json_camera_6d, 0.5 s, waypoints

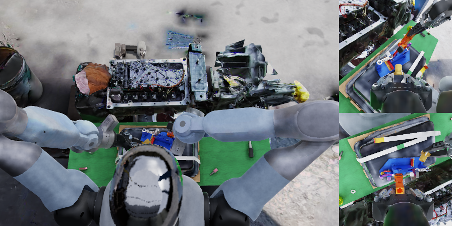R 19 72 1077, -14 8 99, -92 -38 -10, 22. L -113 133 1093, 59 21 78, 55 60 -58, 30. Camera 1726, 1 -38 -92
{"right": {"position": [0.019, 0.072, 1.077], "rotation": [-0.363, 0.923, -0.127, -0.921, -0.376, -0.100], "gripper": 0.022}, "left": {"position": [-0.113, 0.133, 1.093], "rotation": [0.590, -0.771, -0.240, 0.553, 0.603, -0.576], "gripper": 0.030}}

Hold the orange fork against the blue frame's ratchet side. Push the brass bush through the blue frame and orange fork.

{"right": {"position": [0.020, 0.072, 1.077], "rotation": [-0.362, 0.923, -0.127, -0.922, -0.375, -0.099], "gripper": 0.000}, "left": {"position": [-0.053, 0.146, 1.101], "rotation": [0.198, -0.980, -0.003, 0.693, 0.142, -0.707], "gripper": 0.000}}
